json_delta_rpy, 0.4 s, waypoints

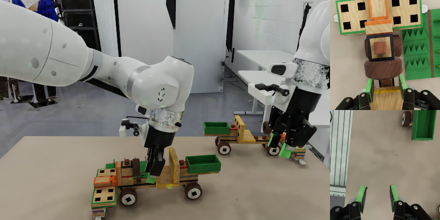R 416 -310 210, -5 24 -97, 99 13 -1, 40. L 494 15 77, -4 25 -97, 99 13 -1, 46. Camera -138 -20 528, 93 -1 -36, -1 -100 0

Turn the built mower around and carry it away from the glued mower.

{"right": {"position": {"x": 0.0, "y": 0.1, "z": 0.0}}, "left": {"position": {"x": -1.2, "y": 4.8, "z": -17.7}, "rotation": {"roll": 0.4, "pitch": -0.1, "yaw": -0.1}, "grip": 0.07}}
